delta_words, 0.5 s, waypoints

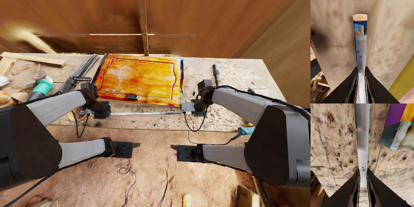R 244 554 178, 1 100 0, -2 0 100, 18. L -306 555 167, -1 100 1, -3 -1 100, 17. Camera 568, 0 92 40, 100 0 0

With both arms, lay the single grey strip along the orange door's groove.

R left 1 up 53 near 3 tipnear 1 close 18 L right 3 up 51 near 8 tipnear 1 tipright 1 close 17
